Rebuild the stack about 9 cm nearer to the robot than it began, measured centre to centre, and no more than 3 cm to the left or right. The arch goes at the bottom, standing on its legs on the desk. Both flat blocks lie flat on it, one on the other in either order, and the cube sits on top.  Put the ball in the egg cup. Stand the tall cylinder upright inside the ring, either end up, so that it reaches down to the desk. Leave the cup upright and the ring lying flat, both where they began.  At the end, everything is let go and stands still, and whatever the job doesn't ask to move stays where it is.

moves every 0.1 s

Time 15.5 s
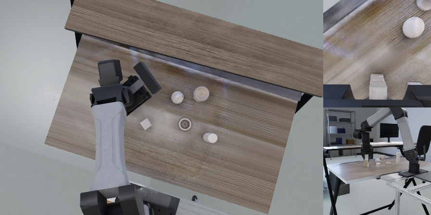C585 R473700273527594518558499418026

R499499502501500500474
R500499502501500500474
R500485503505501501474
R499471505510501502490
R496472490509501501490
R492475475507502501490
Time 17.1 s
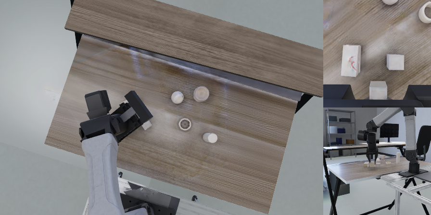C585 R466702253526595516558498419026

R501510500504501499490
R502511498503501499490
R503512496
R503513496
R503512496
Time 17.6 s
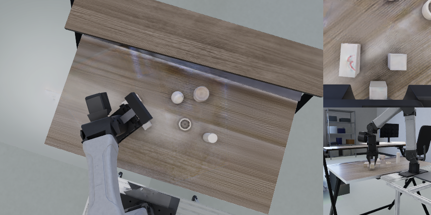C585 R466705252526595518558499419026

R503510497
R503508498
R504506498
R504506498
R504506497
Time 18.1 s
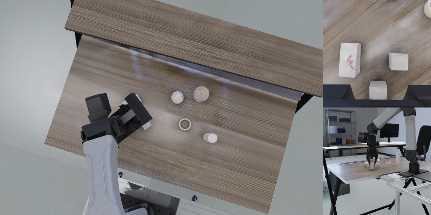C585 R465706253526595519558500418026

R504506497
R504505497
R503502499
R502500501
R501499502
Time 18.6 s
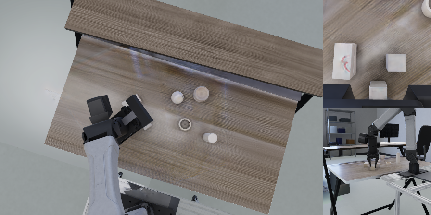C585 R466708252527594518557499418026

R500498501
hold
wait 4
R500499499500500500527
R500499500500500500527
R500499499500500500526
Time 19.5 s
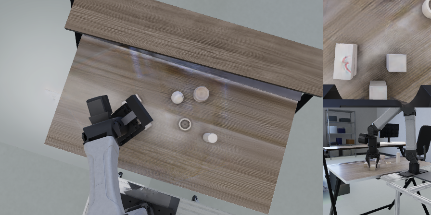C585 R466707252527594519557500418050

R500499499500500500506
R499491502503500501500
R499484504506500502500
R499470508511500503500
R500461510514500504500
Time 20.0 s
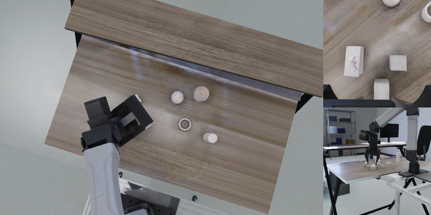C585 R466701254525593528557509419052

R506468520509502503500
R512478530502503500500
R513490530497502499500
R514497534495502498500
R513502529493501498500
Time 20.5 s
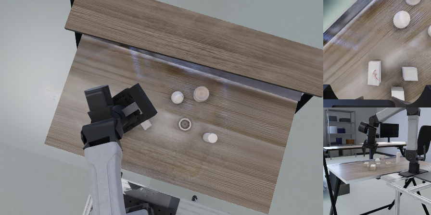C585 R468691265524590536553519417052

R513503528493501498500
R512503525494501499500
R510510516494500499500
R507517509493500499500
R506522504492499499500
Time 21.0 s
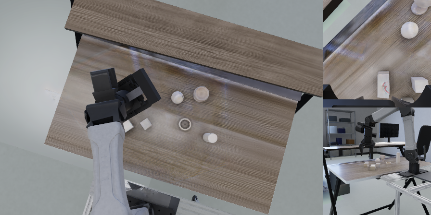C585 R471691274526591533550516415052

R505521505493499499500
R505518507495499499500
R505516509496499499500
R505516510497499500500
R505516512
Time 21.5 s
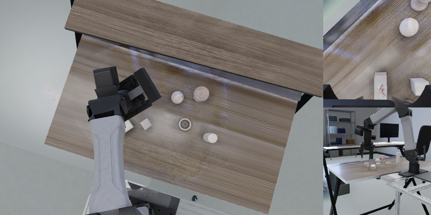C585 R471696274527592529550512414052

R505514512
R503511511
R503510509
R503509508
R503509508
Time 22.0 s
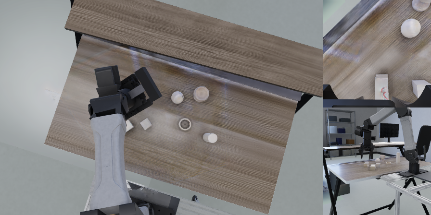C585 R472697275527592529550512414052

R503509508
R502508507
R499503505
R498499503
R497498502
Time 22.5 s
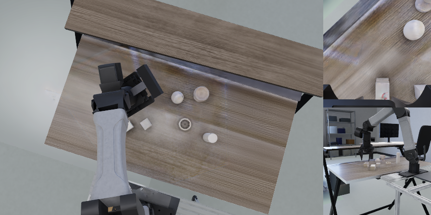C585 R473699277527592528551511415052

R498499501
hold
hold
hold
R501510497496500499500
R502519494493500499500
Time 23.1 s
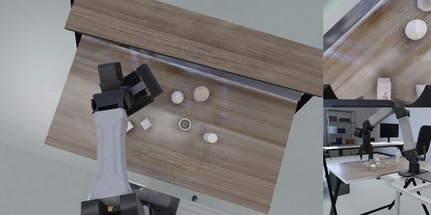C585 R472700277527592527551510415052

R502529492490500498500
R503533489488500498500
R503523491492500498500
R502511494495500499500
R502501497499500499495
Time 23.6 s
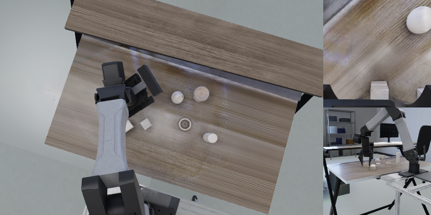C585 R473709275528594518551501414052

R502500497499500499495
R502500497499500499494
R502500497
R502500497499501499493
R502501497
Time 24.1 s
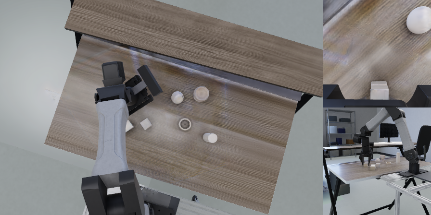C585 R473709275528594518551501414042

R502501497499501499494
R502501497
R501501497499500499461
R501501497499500499466
R501501497499500499474
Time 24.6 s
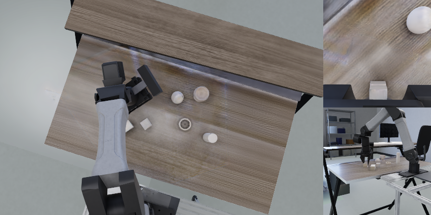C585 R473709275528594518551501414025

R501501497499500499475
R501491499502501500475
R501480501505501500490
R497469490506500501490
R494457480506498501490
R491458468504498500490
R489467459500497500490
R488481455496497499490
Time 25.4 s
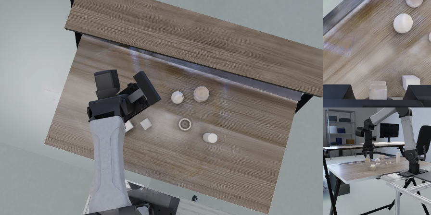C585 R472697269528593523553505415025

R487488453495497499490
R488487458497498500490
R488485466499498501490
R492494478
R495505487
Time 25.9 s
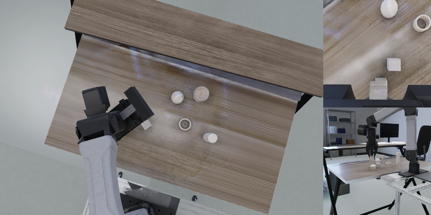C585 R468694254528594518557499418025

R497513490
R495512496
R493508503505500502490
R492506507506500502490
R492506507506500502490
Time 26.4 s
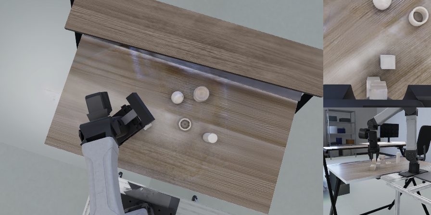C585 R468699251529595515557496418025

R493508505505500502490
R494509504505500502490
R494507504504500501490
R494504505504500501490
R494501506505500502490
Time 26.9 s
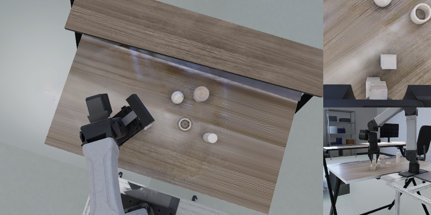C585 R468701250529595516557496418025

R494501506504500502490
R495501505504500501490
R495500504503500501490
R497500503
R499499502
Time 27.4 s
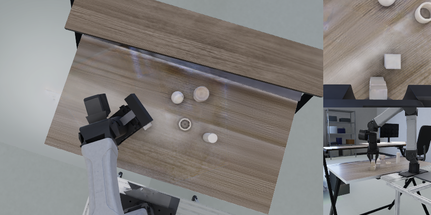C585 R467701252528594518557499418025

hold
hold
hold
R500500499500500500527
R500500499500500500527
R500500499500500500526
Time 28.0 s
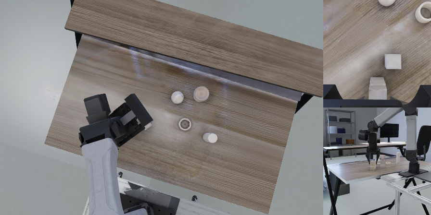C585 R467702252528594518557499418050

R500499500500500500506
R499490502504500501500
R498482504507500502500
R497467507513499504500
R496457508517498506500
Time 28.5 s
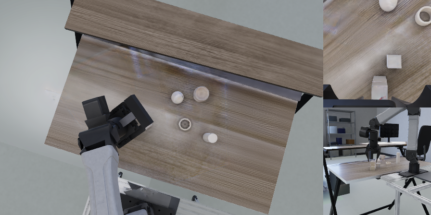C585 R466696253525593527557508418052

R511465510514497503500
R527479511508496501500
R527494508502496499500
R533505507497497497500
R529508506496496498500
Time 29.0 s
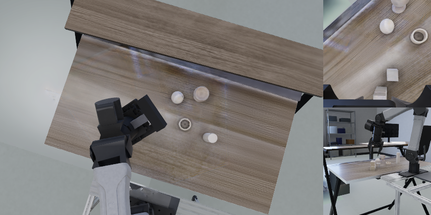C585 R476688257526589537556517419052

R529509508495496498500
R524510507495497498500
R513517504494496499500
R506519503495496500500
R504521502496496501500
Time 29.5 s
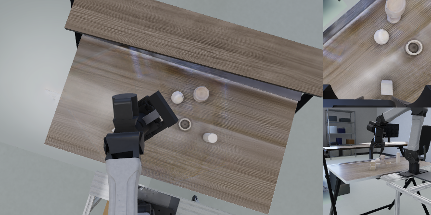C585 R483690259529589534556514418052

R505522500496497501500
R504520500496497501500
R503518501496498501500
R502517502496498501500
R503517500496498501500
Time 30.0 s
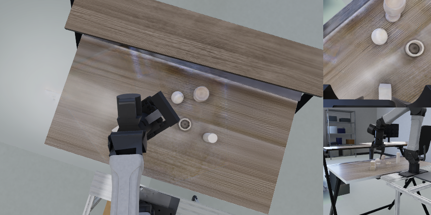C585 R485695259529590533556513418052

R504518499496498501500
R503515499496498502500
R502512500496498502500
R500509500496497502500
R499509499496497502500
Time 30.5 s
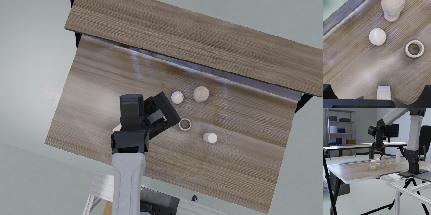C585 R486697259529590533555512418052

R499508499496497501500
R500508499496497501500
R500507499497498501500
R500503500
hold
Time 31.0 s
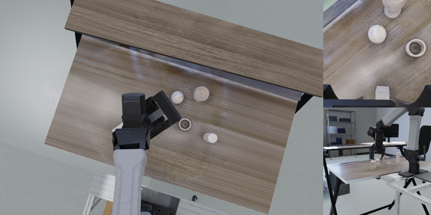C585 R486699258527591530557510418052

hold
hold
hold
R500507498497500500500
R500515496494501500500
R501523493491501500500
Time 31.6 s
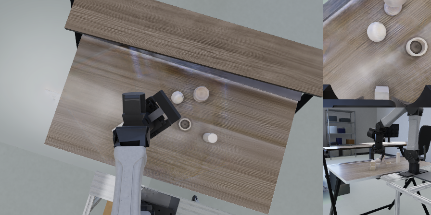C585 R486702257527592527557507418052

R501525492489501500500
R501516495493501500500
R501507498497501500500
R500499501500501500494
R500498501501501500494
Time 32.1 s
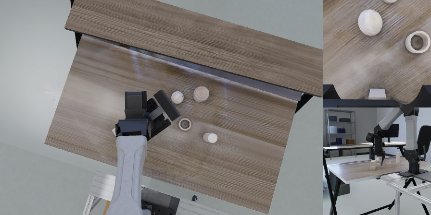C585 R486708255527594519557500418046

R500498501501501500493
R500498501
R500498501501501500491
R500498501
R500498501501500500460
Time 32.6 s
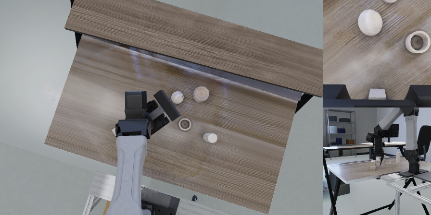C585 R486708255527594519557500418029

R500499501501500500467
R500499501501500500474
R500499501501500500475
R500488499501501500475
R500478497502501500490
R497460495504501500490
R494444495507502500490
